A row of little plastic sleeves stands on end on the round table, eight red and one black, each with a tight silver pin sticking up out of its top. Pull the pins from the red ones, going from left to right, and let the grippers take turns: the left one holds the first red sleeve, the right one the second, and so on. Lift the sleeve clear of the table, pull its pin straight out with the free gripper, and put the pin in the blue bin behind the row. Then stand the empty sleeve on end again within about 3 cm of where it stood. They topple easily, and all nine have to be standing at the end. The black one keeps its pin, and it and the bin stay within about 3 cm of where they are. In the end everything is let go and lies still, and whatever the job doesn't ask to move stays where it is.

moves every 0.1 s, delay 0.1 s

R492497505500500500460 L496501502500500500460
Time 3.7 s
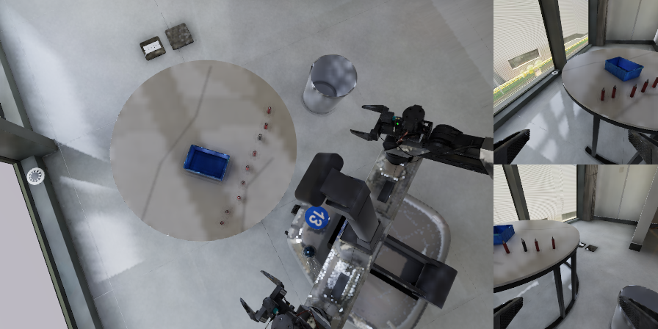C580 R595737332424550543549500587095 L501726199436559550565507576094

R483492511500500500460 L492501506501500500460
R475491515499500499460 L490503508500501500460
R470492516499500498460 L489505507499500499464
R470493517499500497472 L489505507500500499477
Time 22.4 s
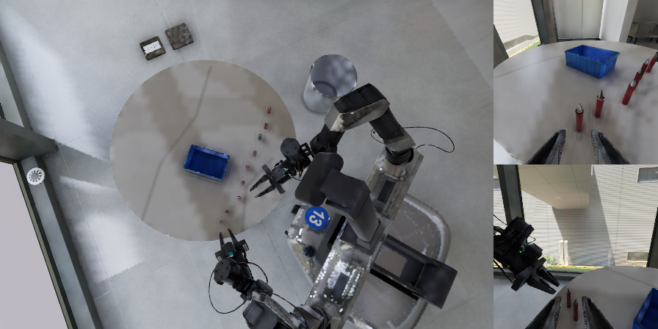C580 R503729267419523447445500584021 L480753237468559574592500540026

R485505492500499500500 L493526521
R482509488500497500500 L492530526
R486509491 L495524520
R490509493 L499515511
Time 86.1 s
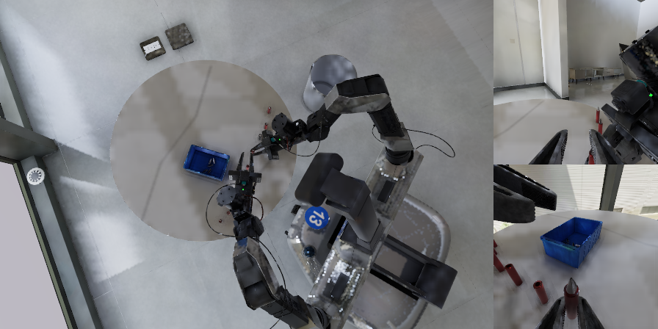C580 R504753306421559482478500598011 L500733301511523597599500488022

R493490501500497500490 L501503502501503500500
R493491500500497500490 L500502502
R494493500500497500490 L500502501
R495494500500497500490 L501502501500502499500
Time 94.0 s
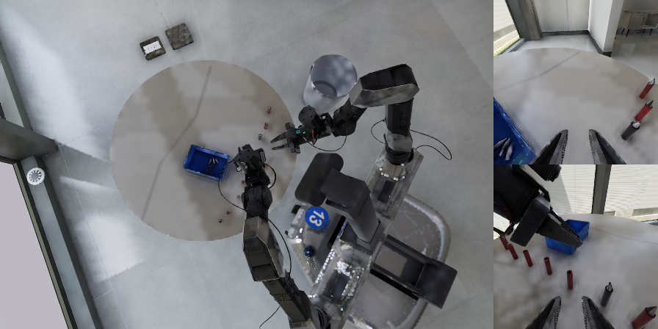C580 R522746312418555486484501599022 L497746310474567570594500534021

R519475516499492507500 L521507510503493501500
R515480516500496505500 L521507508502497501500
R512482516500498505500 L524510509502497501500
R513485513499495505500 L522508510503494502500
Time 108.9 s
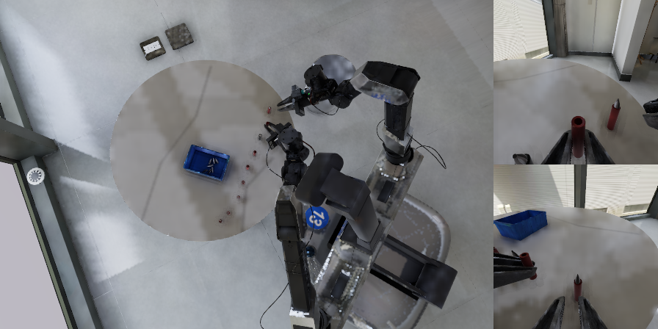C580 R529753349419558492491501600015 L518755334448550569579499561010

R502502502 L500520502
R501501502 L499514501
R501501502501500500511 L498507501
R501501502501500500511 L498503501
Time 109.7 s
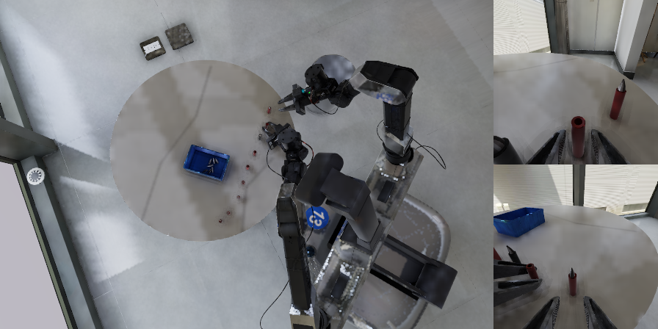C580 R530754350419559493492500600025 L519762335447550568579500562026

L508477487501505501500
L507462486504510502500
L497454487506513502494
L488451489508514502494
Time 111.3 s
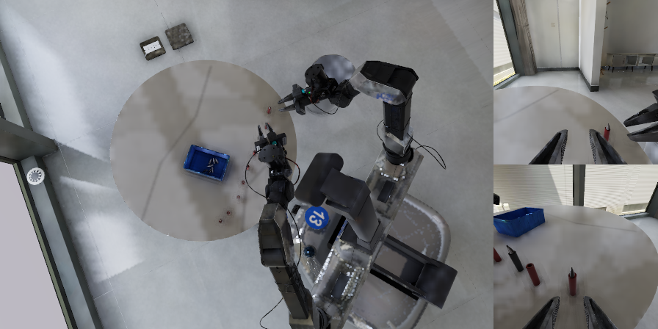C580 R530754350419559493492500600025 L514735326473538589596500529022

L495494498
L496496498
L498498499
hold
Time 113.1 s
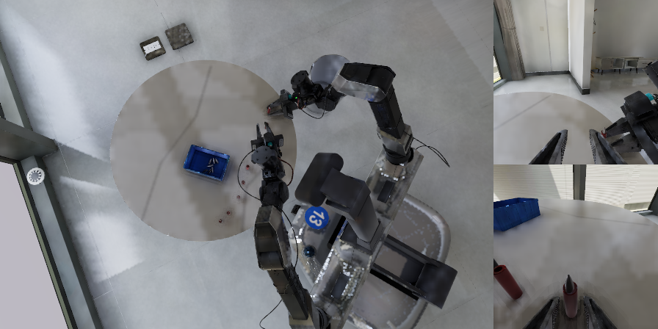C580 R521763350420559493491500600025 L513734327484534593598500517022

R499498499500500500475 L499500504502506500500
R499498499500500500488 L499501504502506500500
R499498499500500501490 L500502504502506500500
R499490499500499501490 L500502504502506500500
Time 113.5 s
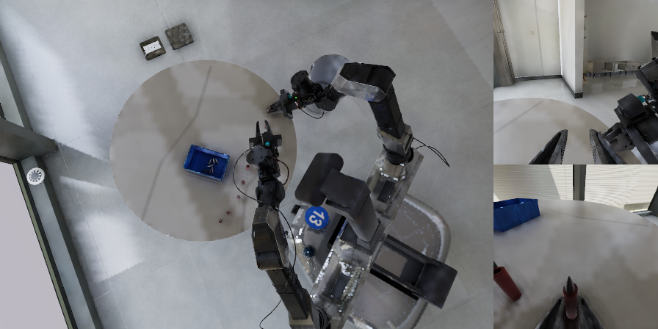C580 R520763350420559493491500600010 L513733328491531595600500510022

R499482498500498500490 L500503504502506501500
R495471492500494501490 L501503504502506501500
R491465486500490501490 L501503503502506500500
R492472489501492502490 L500503502501504500500
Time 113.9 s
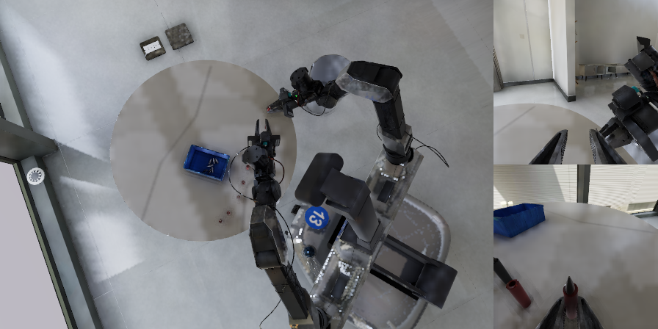C580 R519757348421560488486501599010 L513733330500527596600500500022

R491477490501493502490 L500502503501504500500
R493482487500493501490 L501502504502505500500
R494487490500495501490 L500502503501504500500
R495490492500496501490 L500504503501504500500
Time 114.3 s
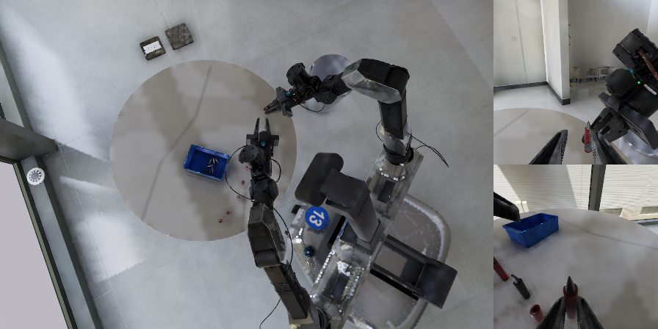C580 R516749343421559481477500597010 L514732331506525597600500494022

R495492491499496500490 L501502504502505500500
R497494493499497500490 L500503503501503500500
R497496493500497500490 L500503502500502499500
R496498492 L502503502501503499500
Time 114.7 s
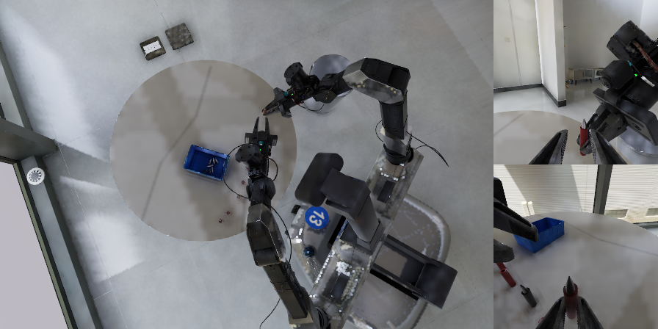C580 R515747341422559478473500596010 L514733332511523597599500489022

R495499492500497500490 L501502503501503500500
R496500492 L500503503501502500500
R497500492500498500490 L501502503501502500500
R497500492500497500490 L501502502500503500500
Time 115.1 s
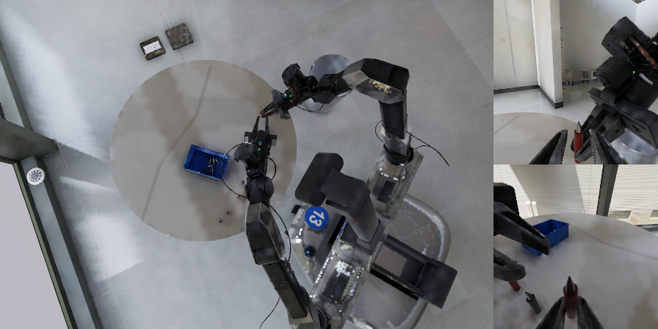C580 R513745338423558476470500595010 L514733332514522597599500485022

R498500494 L501502502
R499501497
R500502498 L501502501
R500502499 L501502501
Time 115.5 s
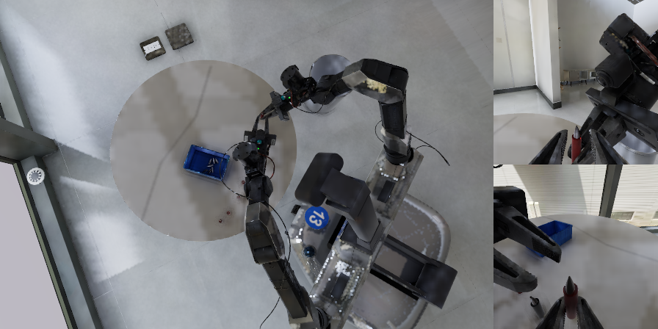C580 R512745336423558474468499595010 L514733333516522596599500484022

hold
hold
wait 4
L500500505
L499501510
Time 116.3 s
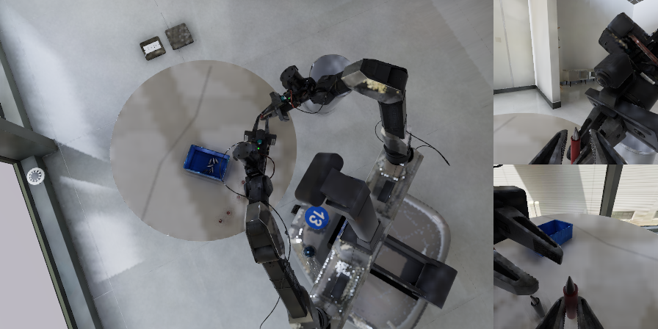C580 R512746336423558474468500595010 L514733333517522596599500483022

L500503512
L503506511
L504506510
L504505509
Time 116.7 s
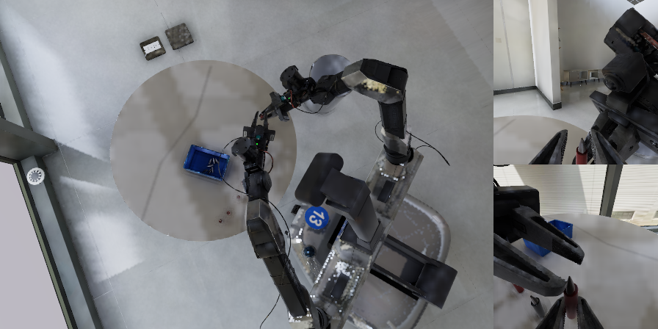C580 R512746336423558474468500595010 L513733337516521596599500483022

L503505505501500500487
L503506502500500500487
L502504501500500500493
L502503500
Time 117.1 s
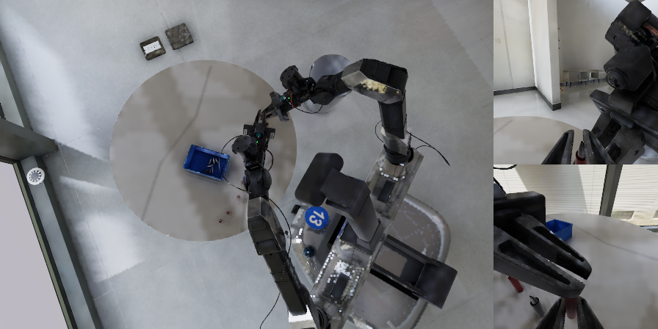C580 R512746336423559474468499595010 L514735339517521596599500483010

L502503500500500500491
L502502500500500499491
L501498500
L501494500
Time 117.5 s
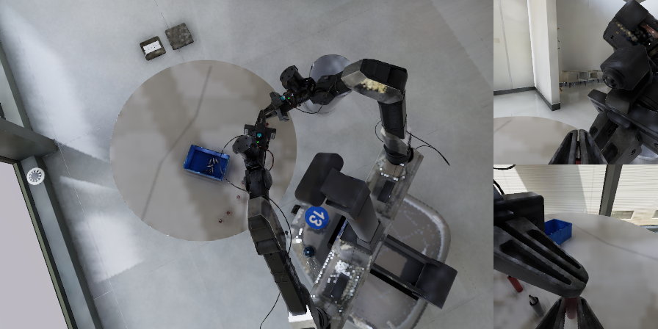C580 R512746336423559474468499595010 L514735339517520596598500482003

L500486500
L500479500
L500482500
L500484501
L500488501
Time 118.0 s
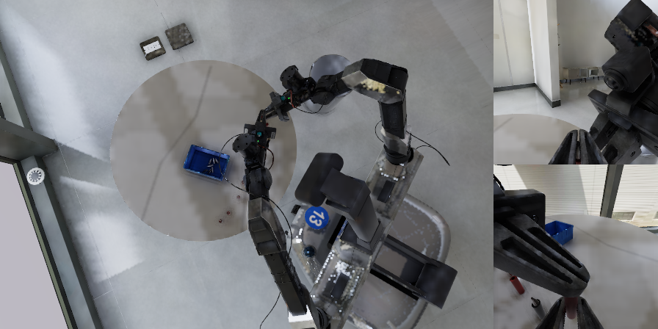C580 R512745336423558473467500594010 L514734339517524596599499483003

L500493500
L500495500
L500495500
L501497500
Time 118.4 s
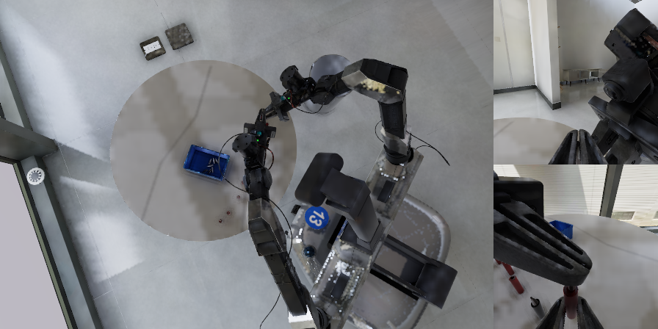C580 R512745336423558474467500595010 L514732339517522596599500483003

L501498500
hold
hold
hold
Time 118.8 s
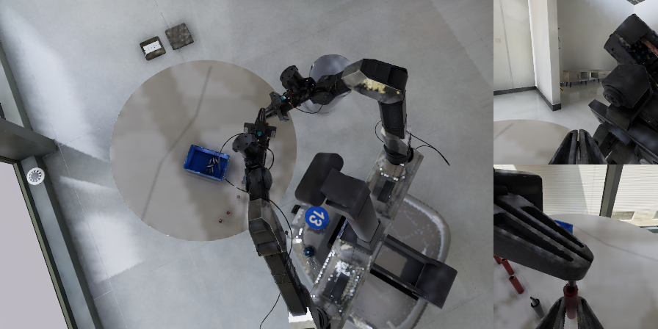C580 R512745336423558474467500595010 L514730339516521596599500483003

hold
R501502503500501500490 L491500493498499501498
R503503505 L483499486495498501498
R505506506499502500490 L475499478493497501498
R504506507499503500490 L468500473492495502498
R504506507500503499490 L468501472492495502498
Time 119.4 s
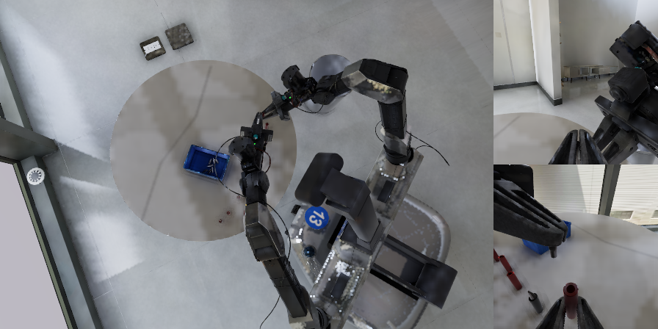C580 R513747338423558475469500595010 L510731334515528595599499485003

R504506508500503500490 L468502472491495502498
R504506509500504500490 L468504471490495502498
R506508509500505500490 L468506471489494501498
R504505505 L478504481493496501498
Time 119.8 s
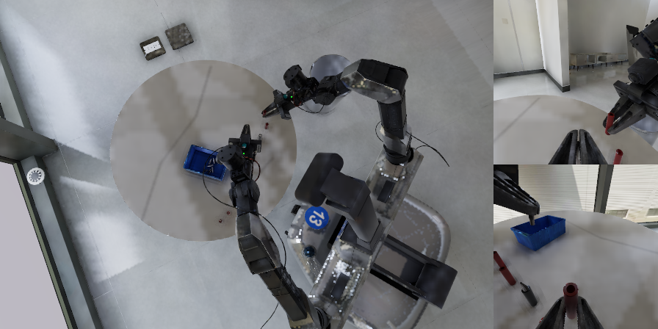C580 R515749340422558479473500596010 L499733324509540591600499491003

R504506506500503499490 L479505482493496501498
R504507509500504500490 L477511477490495500498
R506509511500505500490 L471514472488494501498
R505507507500504499490 L479508481493496501498
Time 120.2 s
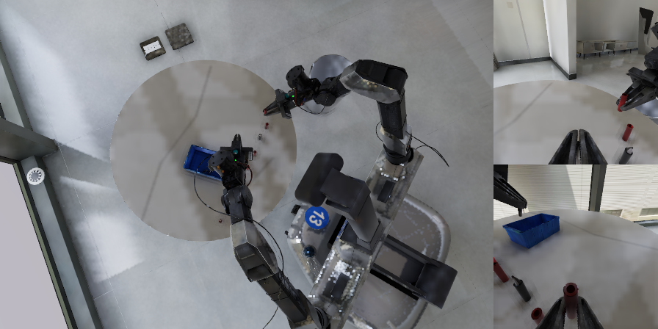C580 R516751343421558482477500597010 L492735317505549587600499495003

R504506506500503499490 L479509483493496500498
R504506507500504500490 L476515479490496500498
R505509509500505500490 L471519475488495500498
R504506506 L479512484493496501498
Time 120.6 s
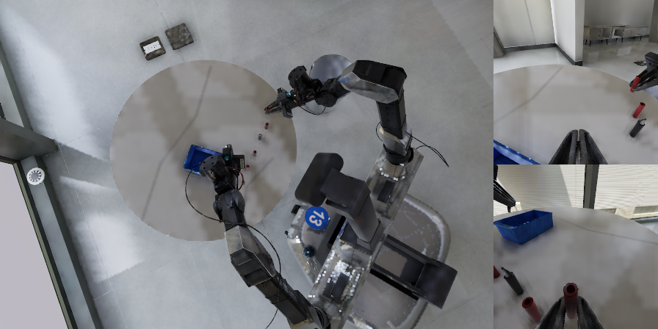C580 R518753345420559486482500598010 L485739310501559581600499500003

R503506505499502500490 L480516487493496500498
R503506506499503500490 L478523485491496500498
R504508506500504500490 L475528484490495500498
R504509505500503500490 L478534490490495499498
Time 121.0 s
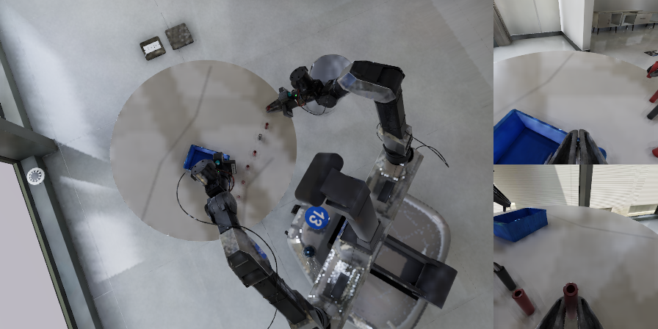C580 R519756347420559489486500599010 L477744304496567574600499506003

R504510505500503500490 L481538496490496499498
R502510504 L488536502492497499498
R502510502500502499490 L494533505493498498498
R501509501 L498523503496499499498
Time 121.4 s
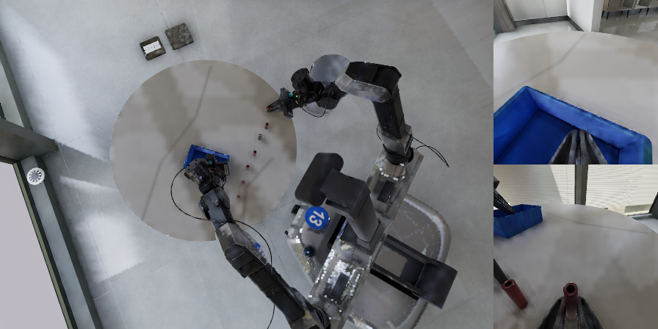C580 R520759349419558492490499600010 L469755303492575566599500511003

R501507500 L499514501
R500506500 L500509498498500499514
R500505500 L498503498499500500514
R500504500 L499493492500498500510
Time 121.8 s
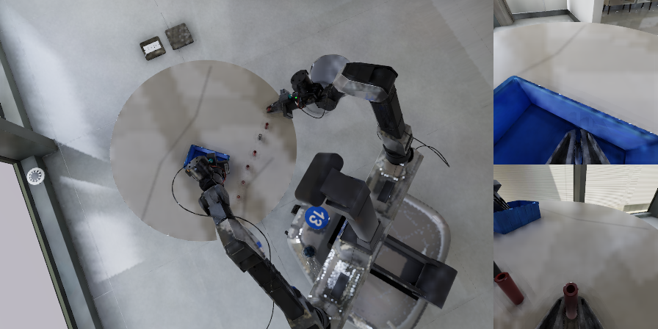C580 R520762349419559493491499600010 L469759304493576564599500512010

R500504500 L501483486501496500500
R500503500 L502471479502495501500
L502460476505493502500
L503461477505493502500
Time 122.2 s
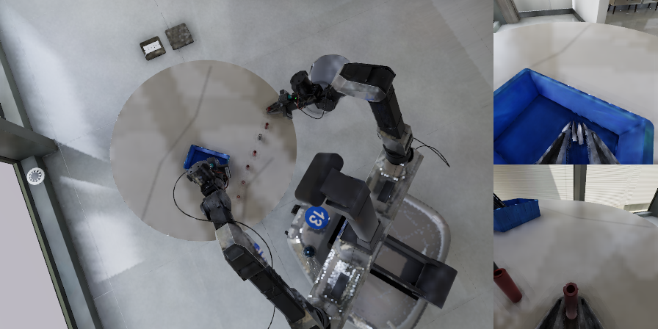C580 R520763349420559493491500600010 L470756298489576564598499518015

R500500500499500500518 L504463475505493502540
R500500500499500500518 L507465473505493502540
R501500501500500500513 L506475480503496501531
R503498500 L506476480504495502512
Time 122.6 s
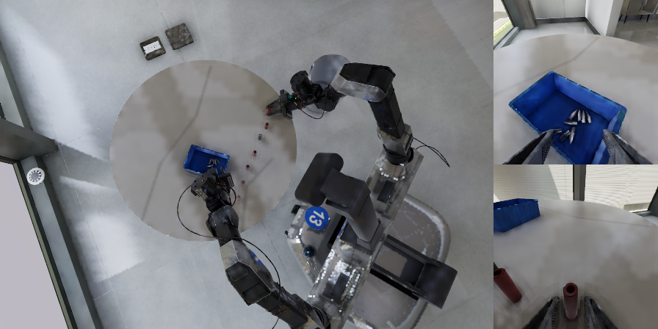C580 R520763349420559493491500600026 L471746288482574565596500527052

R506496501 L507478476504493502500
R508494501 L513482470503493501500
R509491502 L510478471505493502500
R512487499500502501500 L512481467505493502500
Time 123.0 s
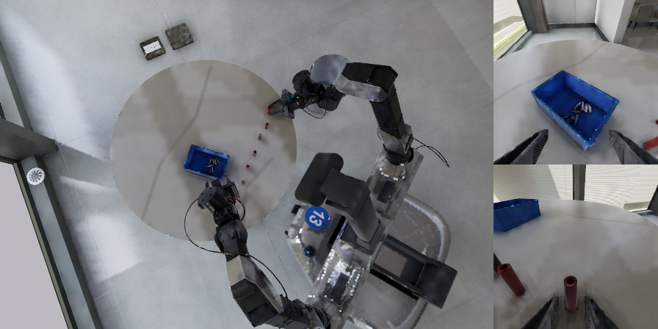C580 R522763349420559493492501600027 L474741281475571566594500535059

R514483497500504501500 L514483465505492503500
R515481495501505501500 L515484464505491503500
R508484497501503501500 L510487477504495502500
R511480491500505501500 L510490478503496502500
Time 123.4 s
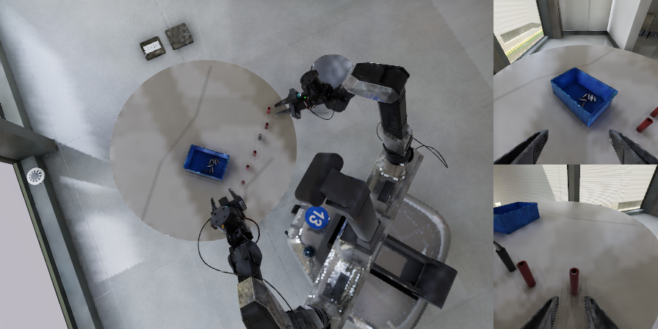C580 R528758349420560497497500600027 L478737267465566566588500547059

R516474487500510501500 L511492473503494502500
R517471484500508502500 L515496471502494501500
R516468483501507503533 L512493474504495502500
R517469483501508502533 L512494476504496502500
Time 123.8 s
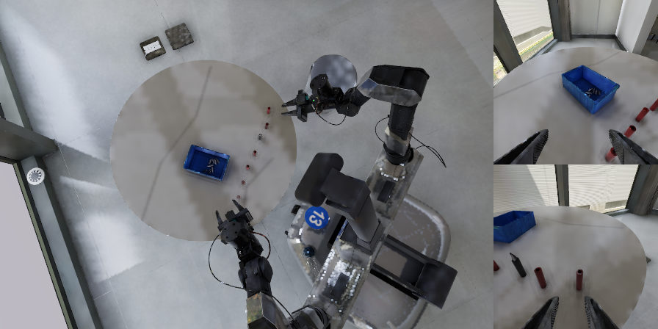C580 R534750345420560508510500599033 L482735257458564565584501554059

R516470481500507502520 L510496477502496501500
R513472484499503502500 L509496481502497501500
R511477486 L507496485502497501500
R509481490 L507498487
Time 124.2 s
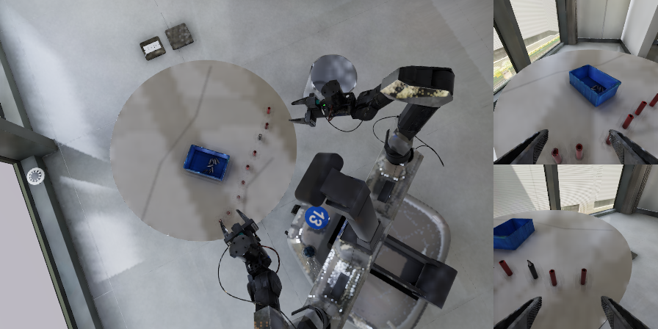C580 R540742340421560515519500598059 L485735249453561564581501559059

R507485492 L506498490501499501500
R506488493500500502500 L504498492
R505490495 L504498494
R505492494 L503499494501499500500
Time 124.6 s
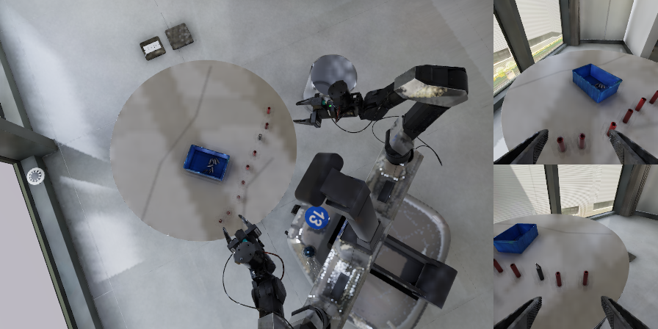C580 R542737337420559516519500598059 L487734245452560563580501560059

R504493495 L503499494
R504492495 L504500494
R504493495 L503499495501499500500
R502494497 L502499497
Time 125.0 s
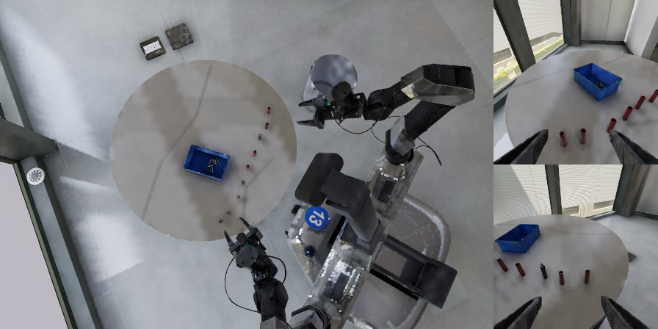C580 R544735336421559516519500598059 L488734243451560563579501561059

R501496498 L502499499
R500498499
hold
hold
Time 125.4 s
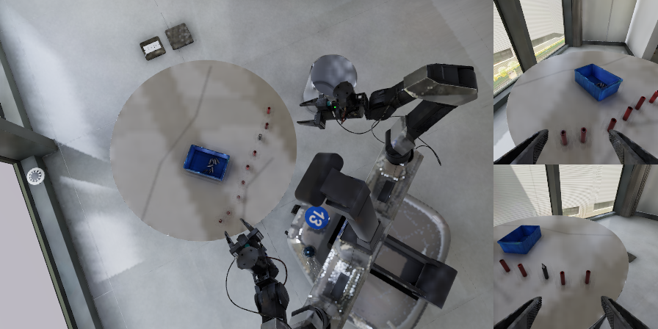C580 R545734335420558515519500598059 L488734242450559563579500562059

hold
hold
hold
hold
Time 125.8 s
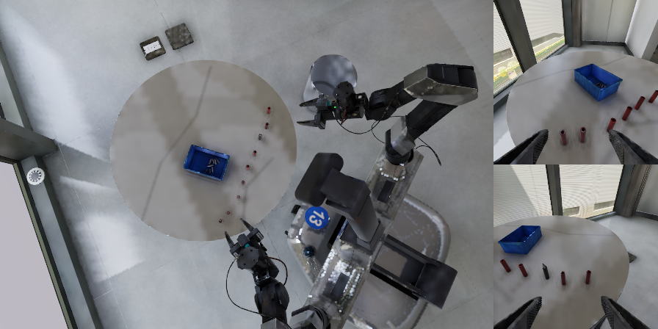C580 R545734335420558515519500598059 L488734242450559563579500562059

hold
hold
hold
hold
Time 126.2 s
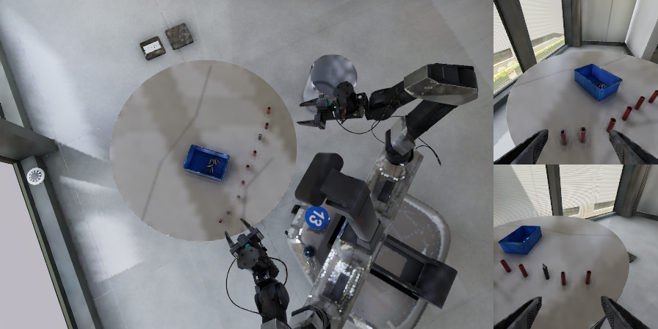C580 R545734335420558515519500598059 L488734242450559563579500562059

hold
hold
hold
hold
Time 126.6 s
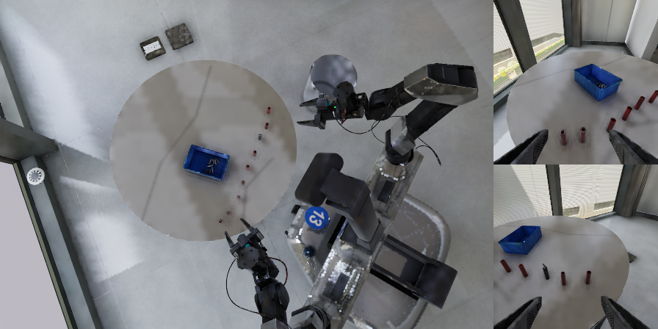C580 R545734335420558515519500598059 L488734242450559563579500562059

done
